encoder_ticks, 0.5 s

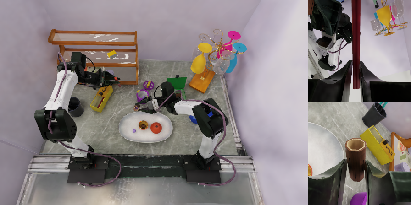R joints 33 106 53 30 -72 -60, 275 54 138, -28 95 -11, 74 28 61, 28. L joints 2 94 89 -68 56 -87, 339 156 290, 19 -83 -52, 94 1 33, 11. Camera -156 5 976, 48 -4 -87, 0 -100 5
2425,3256,2650,2393,1230,1362,28,2066,3121,3065,1276,2681,1060,11

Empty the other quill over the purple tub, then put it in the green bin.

2427,3260,2658,2414,1206,1379,0,2066,3120,3065,1276,2681,1061,0
